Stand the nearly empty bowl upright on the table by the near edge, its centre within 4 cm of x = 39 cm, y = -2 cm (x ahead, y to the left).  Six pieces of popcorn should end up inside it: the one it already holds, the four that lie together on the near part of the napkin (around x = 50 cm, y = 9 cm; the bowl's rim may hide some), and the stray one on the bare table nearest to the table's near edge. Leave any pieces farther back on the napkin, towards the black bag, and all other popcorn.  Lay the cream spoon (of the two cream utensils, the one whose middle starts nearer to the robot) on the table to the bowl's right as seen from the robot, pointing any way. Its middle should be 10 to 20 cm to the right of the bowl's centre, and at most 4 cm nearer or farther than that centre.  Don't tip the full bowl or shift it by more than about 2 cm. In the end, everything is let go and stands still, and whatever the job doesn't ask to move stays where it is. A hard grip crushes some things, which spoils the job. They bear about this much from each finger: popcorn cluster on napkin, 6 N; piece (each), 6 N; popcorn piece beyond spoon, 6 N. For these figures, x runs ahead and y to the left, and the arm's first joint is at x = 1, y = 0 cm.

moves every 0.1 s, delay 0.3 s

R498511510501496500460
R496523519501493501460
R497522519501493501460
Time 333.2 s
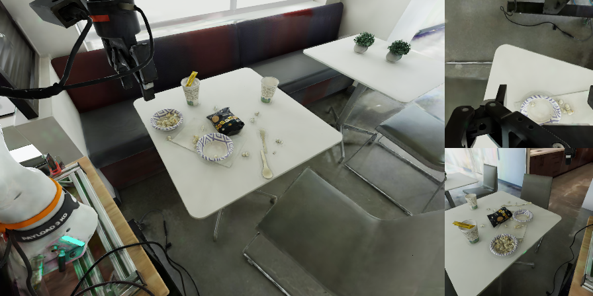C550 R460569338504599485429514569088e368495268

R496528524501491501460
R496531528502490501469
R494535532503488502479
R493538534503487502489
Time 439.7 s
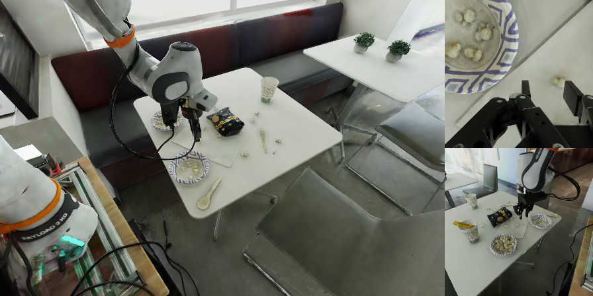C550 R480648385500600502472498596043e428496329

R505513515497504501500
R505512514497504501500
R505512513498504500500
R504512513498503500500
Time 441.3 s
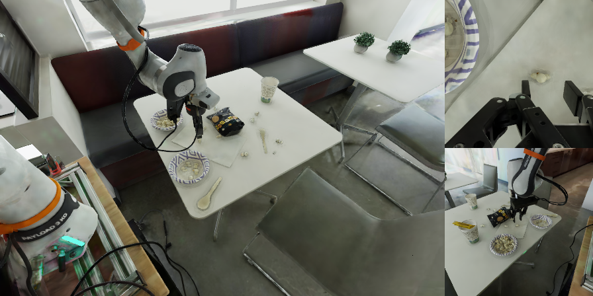C550 R481654395499600501480499598043e431502337

R500498498
R500498498
R500498498
R499498498
R499498499
R499498499
R499498499
R499498499
R499498499
R499499498
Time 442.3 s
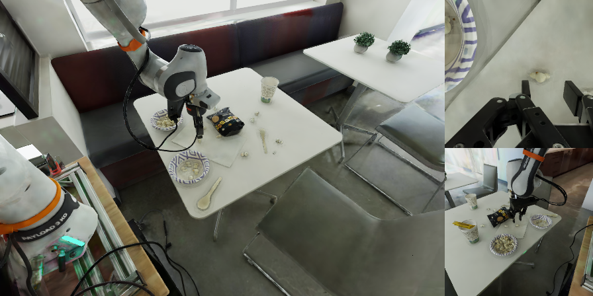C550 R481654395499600500480500598043e431502338

R499499498
R499500498
R499500498
R499500498
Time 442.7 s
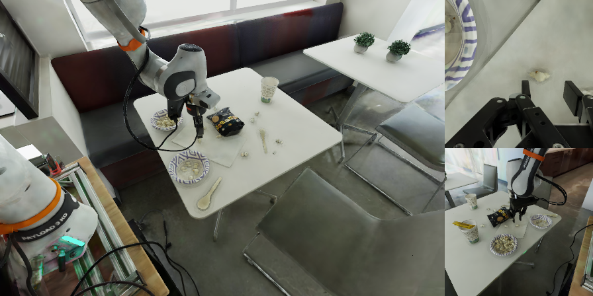C550 R481654395500600500480500598043e431502337

hold
hold
hold
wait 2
R501508501
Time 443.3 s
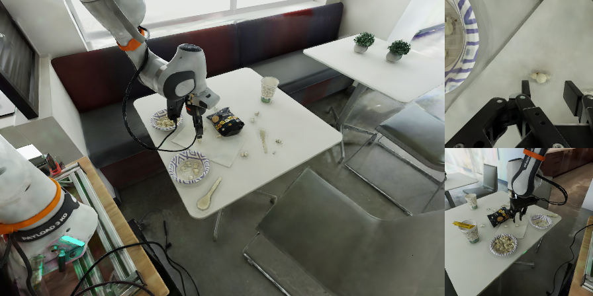C550 R481654395499600500480500598043e431502337

R501515501
R502520502
R503521503
R504522505
R505521506
R506520508
R506517508
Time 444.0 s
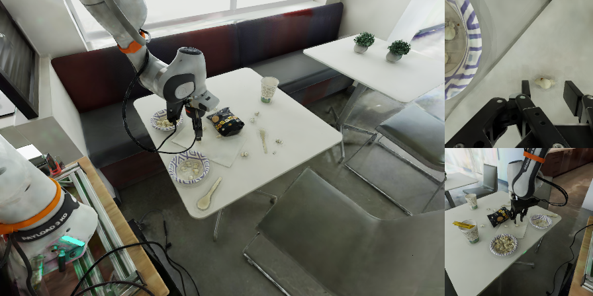C550 R480656393499600499480501598043e432503338

R506516509
R506516509
R506515509
R506515510
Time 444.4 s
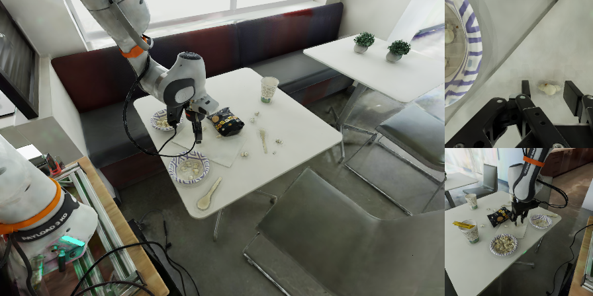C550 R480659393499600498480501598043e433504340

R506513510
R506511511
R506510511
R506509511
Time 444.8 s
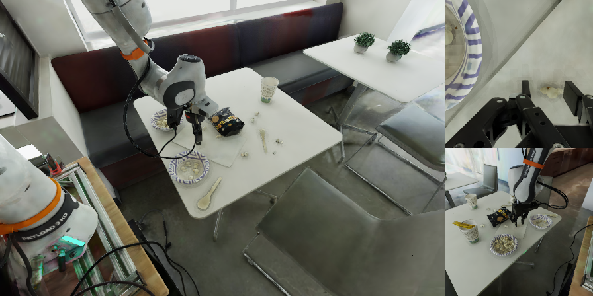C550 R480661392499600498480501598043e433505340

R506509511
R505509509
R504507506
R502504503
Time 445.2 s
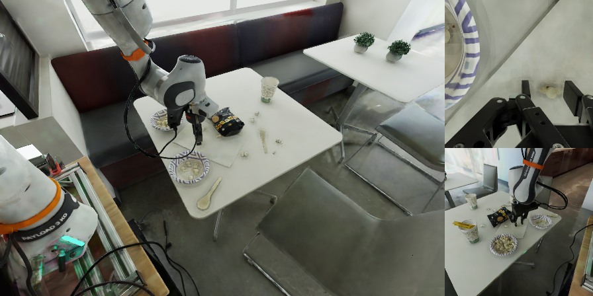C550 R480662393500600499480501598043e434506341

hold
hold
R499497500
R499497500
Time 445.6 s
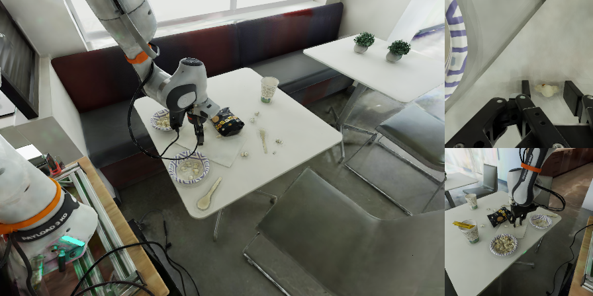C550 R482664395500600500480500598043e435508342

R499497499
R499498499
R499498499
R499498499
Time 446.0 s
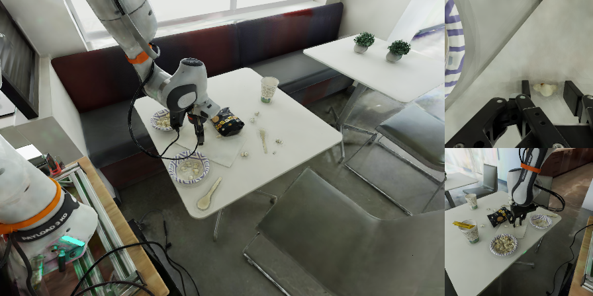C550 R482664395500600500480500598043e435508343

R499498499
R499498499
R499498499
R498498498
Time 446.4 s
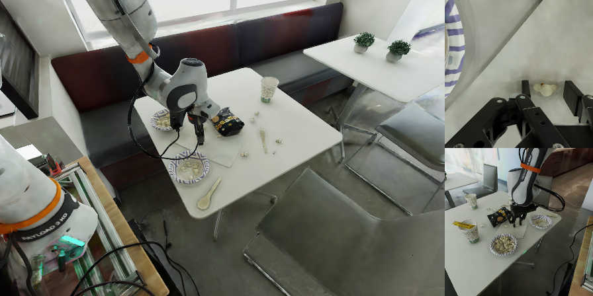C550 R482664395500600500480500598043e435508342

R498498498
R498499498
R498499498
R498500497
R498500497
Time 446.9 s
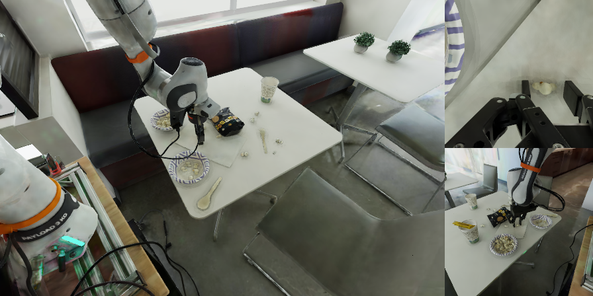C550 R482664395500600501480499598043e435508342

R498500498
hold
hold
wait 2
R500500500499500500485
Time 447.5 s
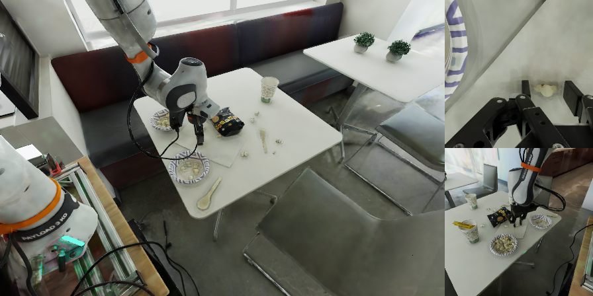C550 R481664395500600500480499598043e435508342

R500500500499500500485
R500500500499500500487
hold
hold
hold
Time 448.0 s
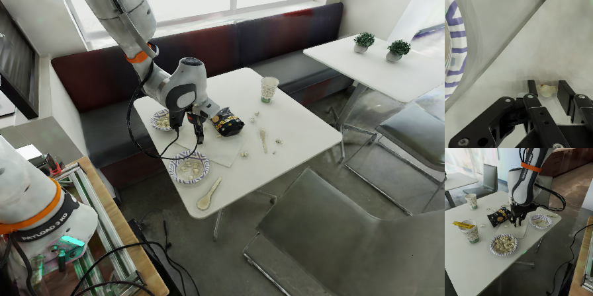C550 R481664395500600500480499598029e435508342

hold
hold
hold
hold
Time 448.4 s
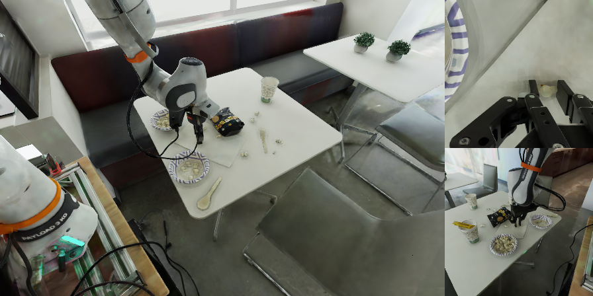C550 R481664395499600500479500598027e435508342

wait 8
R500494500
R500487500
R500470500
R500455500
R500461499
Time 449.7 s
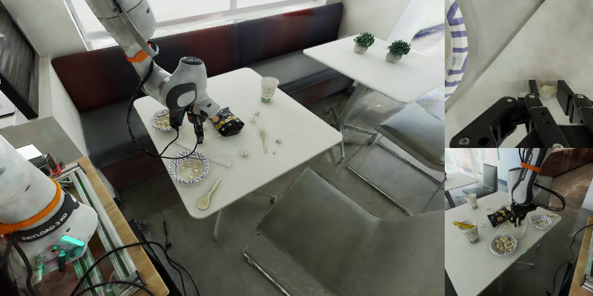C550 R481663395499600500480500598027e434507341

R498472497
R497487494
R495497492
R495501492
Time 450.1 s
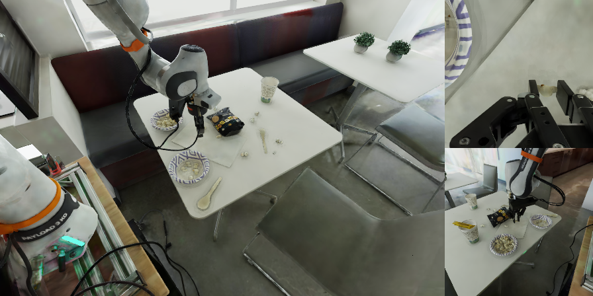C550 R482654397499600500480500598027e431503339

R496501493
R498500495
R499498498
R500498500
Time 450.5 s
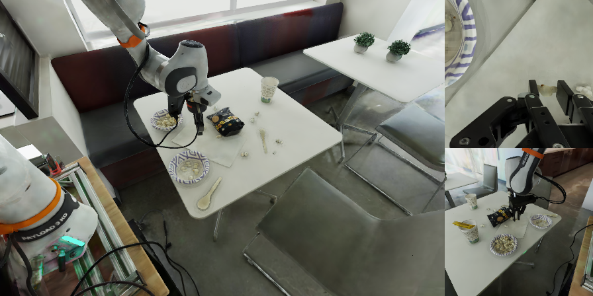C550 R482652395499600499480501598027e430501337

R501498501
hold
hold
hold
